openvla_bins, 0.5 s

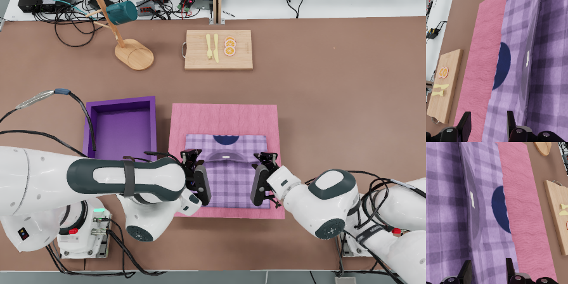R 152 66 888, -35 -39 85, 12 -92 -37, 39. L -47 51 877, 36 -47 81, 16 88 44, 40. Camera 1038, -1 -35 -94

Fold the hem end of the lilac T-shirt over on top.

128 142 150 150 132 123 91 129 142 150 149 124 133 91
